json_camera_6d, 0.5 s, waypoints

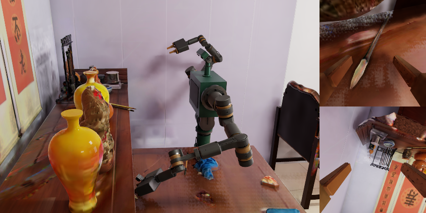R 82 -468 2340, -93 37 1, 23 60 -77, 72. L -120 406 1389, -74 45 49, 38 -32 87, 60. Camera 893, 0 -94 -34
{"right": {"position": [0.082, -0.468, 2.340], "rotation": [0.289, 0.713, 0.639, 0.226, 0.597, -0.769], "gripper": 0.072}, "left": {"position": [-0.120, 0.406, 1.389], "rotation": [-0.549, -0.833, -0.066, 0.382, -0.321, 0.866], "gripper": 0.060}}

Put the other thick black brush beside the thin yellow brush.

{"right": {"position": [0.082, -0.469, 2.340], "rotation": [0.289, 0.714, 0.638, 0.226, 0.597, -0.770], "gripper": 0.072}, "left": {"position": [-0.127, 0.426, 1.398], "rotation": [-0.535, -0.841, -0.081, 0.385, -0.328, 0.863], "gripper": 0.060}}
